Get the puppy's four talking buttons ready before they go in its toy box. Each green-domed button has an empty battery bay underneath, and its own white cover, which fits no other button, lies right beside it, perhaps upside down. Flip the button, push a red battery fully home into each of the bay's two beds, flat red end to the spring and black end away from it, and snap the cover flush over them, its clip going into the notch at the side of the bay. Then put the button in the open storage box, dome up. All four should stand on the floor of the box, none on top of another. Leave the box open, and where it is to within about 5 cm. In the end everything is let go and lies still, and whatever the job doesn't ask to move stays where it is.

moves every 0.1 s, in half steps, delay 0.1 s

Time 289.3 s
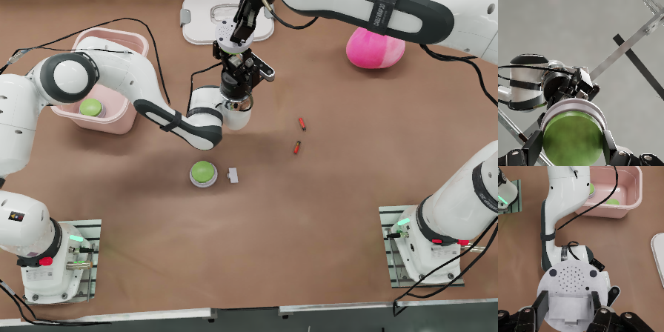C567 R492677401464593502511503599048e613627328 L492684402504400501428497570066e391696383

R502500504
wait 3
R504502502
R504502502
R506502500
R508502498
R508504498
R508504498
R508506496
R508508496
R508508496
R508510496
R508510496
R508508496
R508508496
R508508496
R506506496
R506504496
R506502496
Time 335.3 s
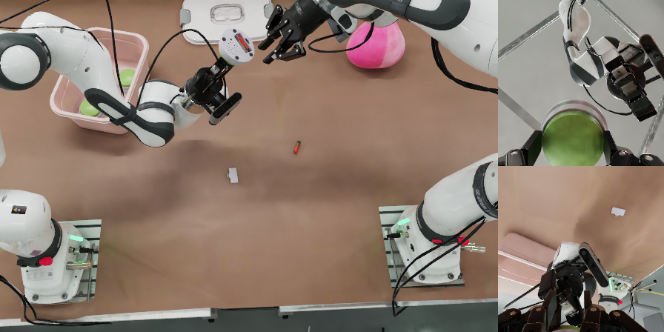C567 R509703403438576482537508407031e619627320 L491689399551414499559534573067e377665375

R608658465524446461500 L477522525420618496490
R598664459528446461500 L477520525420616496490
R588670456534448462500 L477518527420616496490e446546535
R578676452538448460500 L477518525420616494490e446548533
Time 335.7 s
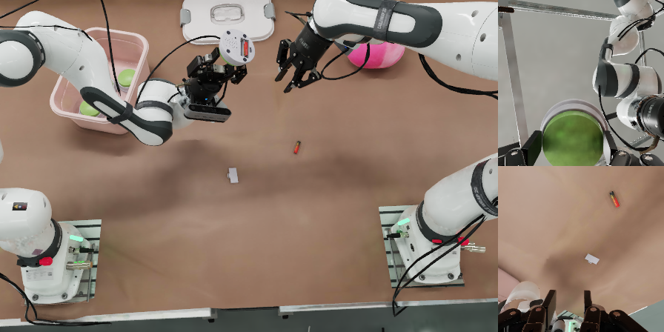C567 R521728398458588477563510423031e617627324 L491690398552414499585551510067e373667377

R573680447540446460500 L475516527420616494490
R567678447540446460500 L475518529424608494490
R565678449538446460500 L477518529430600495490
R558674459534452464500 L479516529444576495490
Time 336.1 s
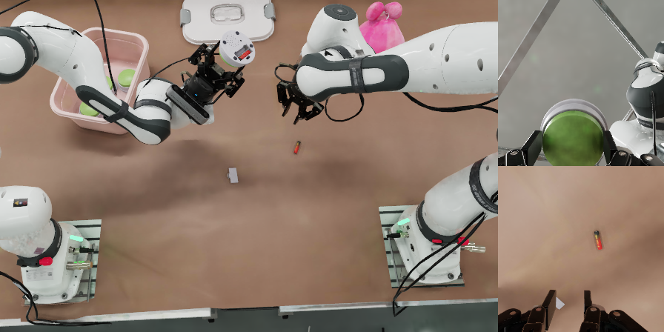C567 R528757389481597487584509446031e612628328 L491690398552414499571543444067e368670380

R550670468528462467500 L481514529456556494490
R535636482519476479500 L481512527470534495490
R524604493511488486500 L481512527480518495490
R518558507506498492500 L481512527484508495490
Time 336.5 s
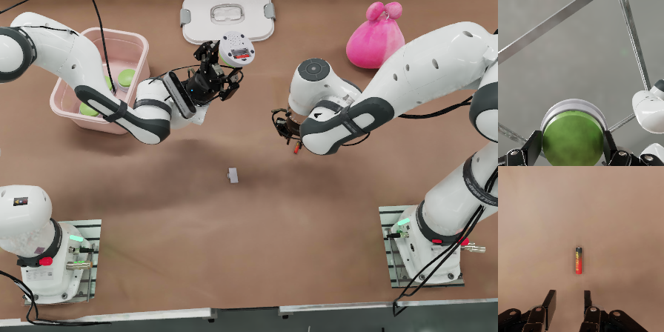C567 R533781382497600498594502466031e604631339 L490691398551414500551531420067e367671381

R519520517506502494500 L481512527488504495490
R517494525506504496500 L481514527488504497490
R517482525508504496500 L481514529488502497490
R517480525508504496500 L483512527490502498490
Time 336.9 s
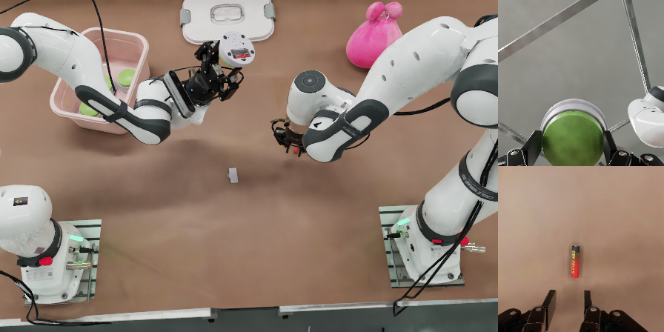C567 R533789381498600497595501468031e600634347 L490691399551414500550529418067e366672381

R519482523508504494500 L487508517494500498490
R519484519506504494500 L494504508
R517484513504504496500 Le496510506
R514488505 L506498496e500504502
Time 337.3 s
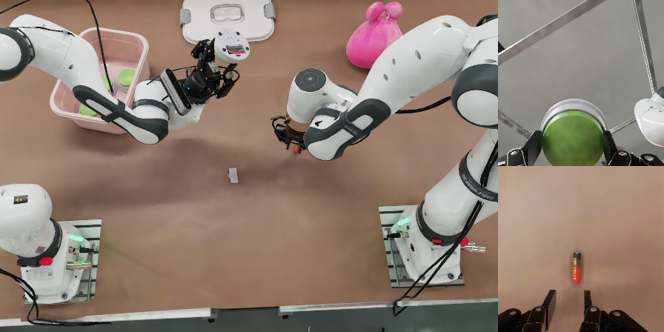C567 R534788383498600499594501467031e601633346 L487692402550413504550525417067e363675383

R512492499 L504498496
R510498494 L502498498
R506502492
R506504492
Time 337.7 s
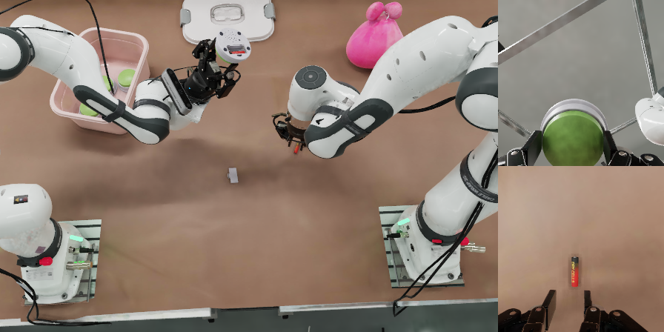C567 R535786384500600500594500466031e601633345 L488692402550413504550525417067e363675383

R504504494
R500504496
R498502500
hold
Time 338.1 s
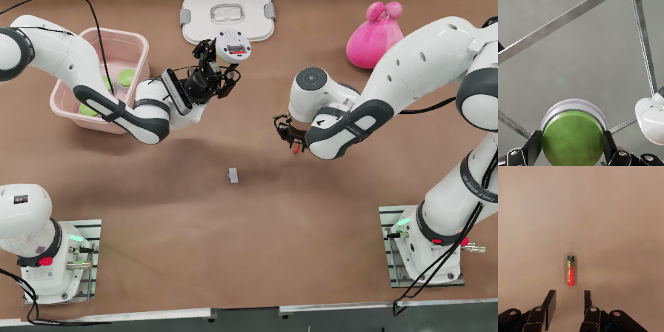C567 R536786384500600500594500466031e602633344 L488692402550413503550525417067e363675383

hold
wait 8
R500512500
R498524500
R498544500
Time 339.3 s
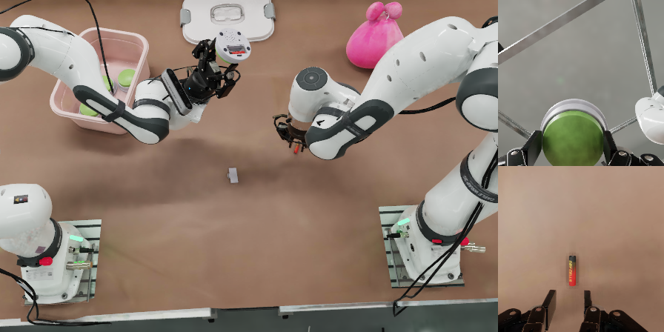C567 R535786384500600500594500466031e601633345 L488692402550414503550526417067e363675383

R498564498500498498500
R498566498
R496560496
R492546500
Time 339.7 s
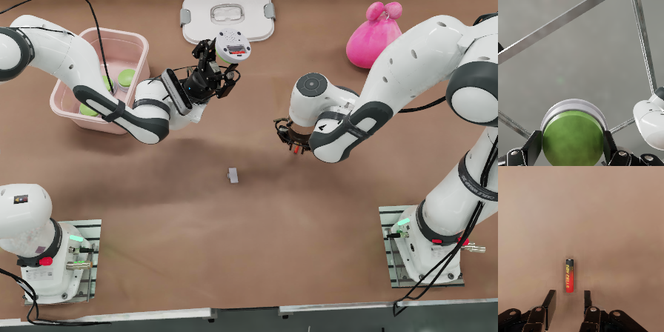C567 R536792384500600501594501466031e599635349 L488692402550414503550526417067e363675383

R490534504
R488522507
R488516507
R488512507
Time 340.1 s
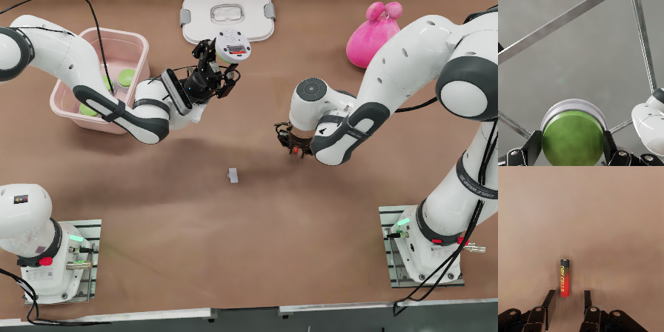C567 R536796383500600500594500466031e597637352 L488692402550414503550526417067e363675383

R490512508
R492512506
R494510504
R496506502
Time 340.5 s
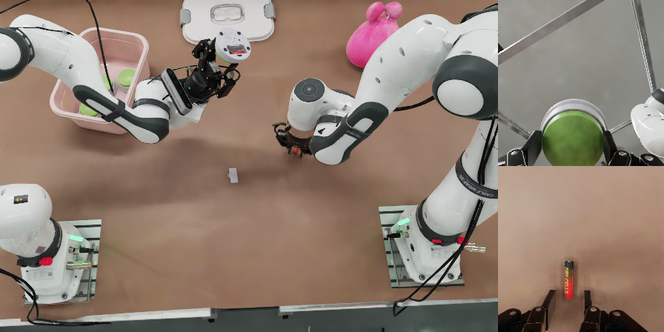C567 R535797384500600500594500466031e596637353 L488692402550414503550526417067e363675383

hold
hold
R504496500
R504496500
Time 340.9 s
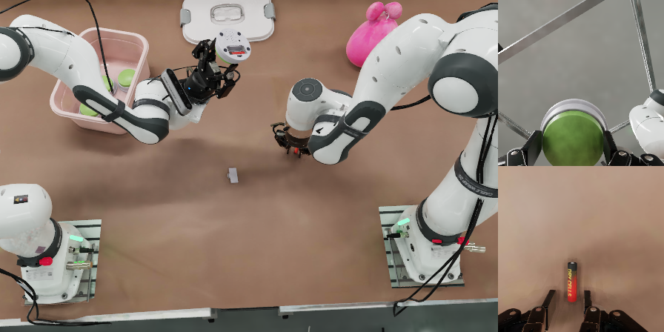C567 R534798384500600500594500467031e595638354 L488692402550414503550526417067e363675383

R504496500
R504496500
R504496500
R504496500
R504496500
R504496500
R504496500500500500469
R504496500500500500469
R504496500500500500470
R506500498500500500485
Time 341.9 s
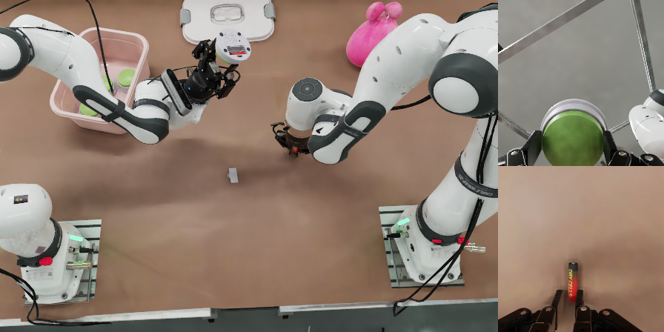C567 R534797384500600500594500467012e595638354 L488692402550414503550526417067e363675383

R504498498500500500491
R504496498500500500491
R504472498500500500491
R504446498
R502410496
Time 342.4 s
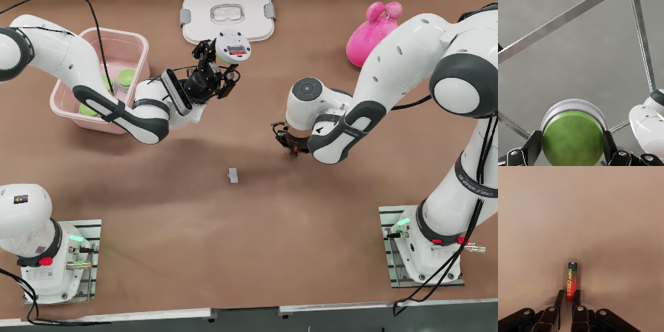C567 R535796384501600500594500466009e596637352 L488692402550414503550526417067e363675383

R500382494500500504491 L500500500498502498490e492510506
R494366498504506510491 L500500500492510498490e490514506
R490362500505512516491 L500500500488520497490
R482350505507520526491 L500500500488520497490
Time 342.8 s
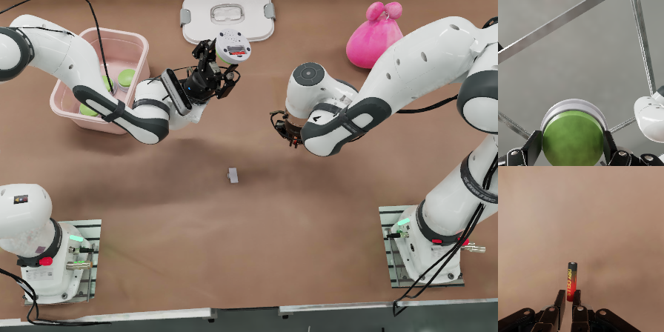C567 R532781385498600500593502463009e603632341 L488692402550414503548525416067e363675383

R474340509506526534491 L500500502490514500490
R465328514504530540491 L500502502494508500490
R461322514502532542491 L500500502496506500490e479524511
R457318512498532544491 L498500504496504498490e477526513
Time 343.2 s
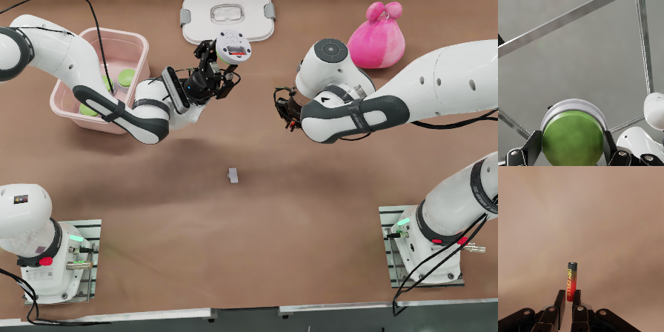C567 R527758388482598504585517450009e613627322 L488692401551414503543523413067e363675383

R453318514494532546491 L496500506496504498490
R449318516486530547491 L492500510494502496490
R441316517480530547491 L492504510494500496490
R437316521474528547491 L496506508
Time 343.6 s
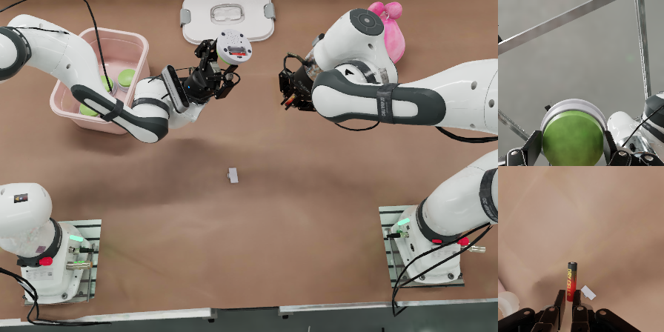C567 R522731390462592507569533435009e625628307 L488692401551414502541523412067e361676383

R433316523468528546491 L500504504
R431316523460526546491 Le490520508
R429314525456524546491 L504498498e490514506
R427314526452522544491 L504498500
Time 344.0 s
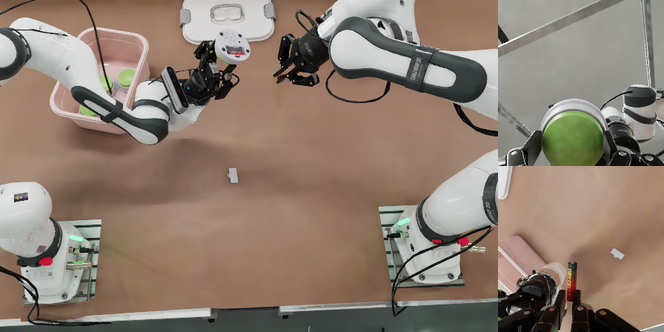C567 R515704392444583501550536421009e630629303 L488692401550413504541520411067e360679384

R427314528450522544491
R422336530450518538491
R418358534452514534491
R408420534463510524491
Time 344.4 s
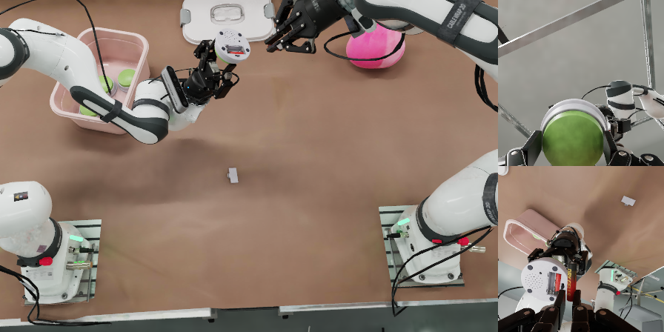C567 R509677393428569492535525410009e631629305 L488692402550413504542520411067e359680385

R400472531471506519491
R397520525481502511491 Le492512504
R397544523488500507491 Le490512504
R405546525494502506491
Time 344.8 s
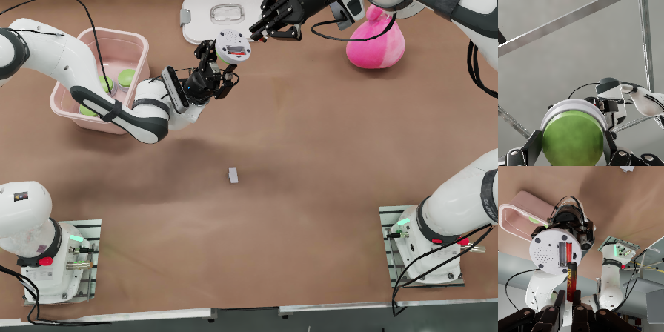C567 R500672394423562485531516406009e627627311 L488692401550414503542521412067e359680385

R415538524496502508491 L496498504
R435520525498502508491 L494498504
R453504526500502508491 L496498502
R465494526502502508491
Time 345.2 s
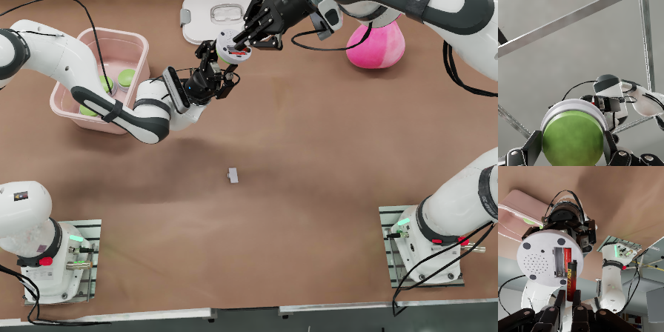C567 R492678393424563484531513406009e623627316 L488692402550413504542520412067e358682386

R469490527502502508491
R469492525500502508491
R471496525500502508491 L500500496
R473500523500500506491
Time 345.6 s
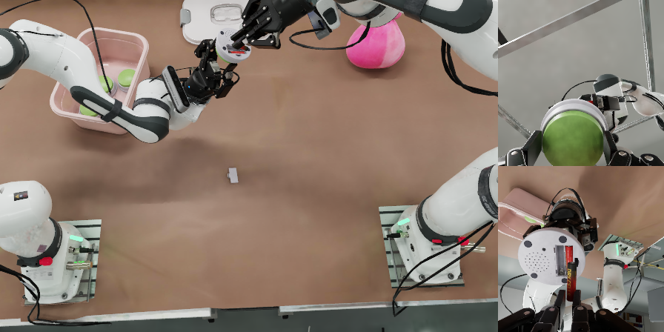C567 R491677394423561484530514406009e623627317 L488692402550413504542521412067e357682386

R479504517
R485502511
R494500506
hold
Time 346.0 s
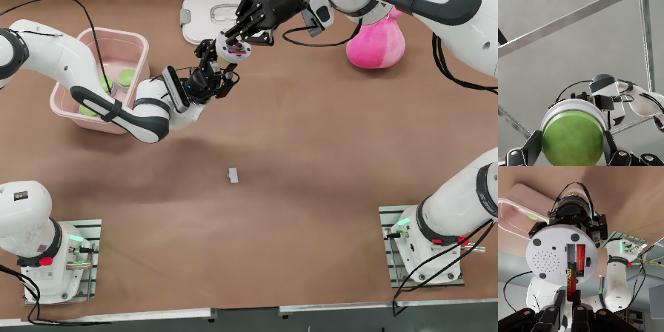C567 R487678397422560484530514406009e620626320 L488692402550413504542521412067e358682386

R506496496
R506496496
R508498496
R508498496
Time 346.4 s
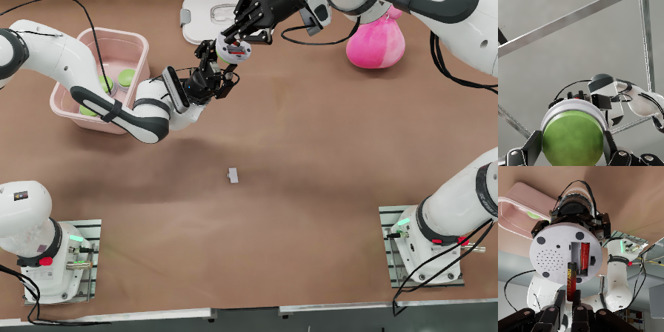C567 R487678397421560484530514406009e620626321 L488692402550413504542520412067e358682386

R508498496
R508498494
R506500494
R506502494
R506504494
R506506494
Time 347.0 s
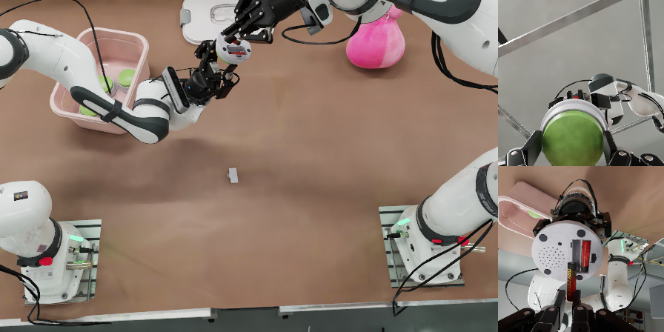C567 R487677397421560484530515406009e620626320 L488692402550413504542520412067e357682386

R506506496
R504504496
R502502498
R502500498
